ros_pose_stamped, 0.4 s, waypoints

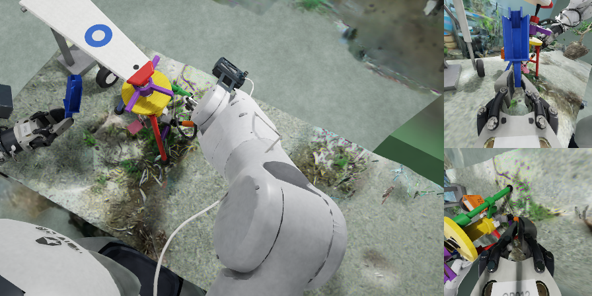R 496 23 101, 28 42 -87, 0 -90 -43, 0. L 341 268 122, 80 -60 5, -59 -76 28, 12. Camera 176 -213 956, 30 17 -94, 48 -88 0
right_pose: {position: {x: 0.4965, y: 0.0230, z: 0.1013}, orientation: {x: -0.965, y: 0.033, z: -0.136, w: 0.220}}
right_gripper: {position: 0.0000}
left_pose: {position: {x: 0.3410, y: 0.2680, z: 0.1220}, orientation: {x: 0.679, y: -0.127, z: 0.647, w: 0.324}}
left_gripper: {position: 0.0124}

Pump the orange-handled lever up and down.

right_pose: {position: {x: 0.4972, y: 0.0146, z: 0.0891}, orientation: {x: -0.966, y: 0.032, z: -0.135, w: 0.220}}
left_pose: {position: {x: 0.3409, y: 0.2679, z: 0.1218}, orientation: {x: 0.679, y: -0.126, z: 0.647, w: 0.323}}
left_gripper: {position: 0.0000}
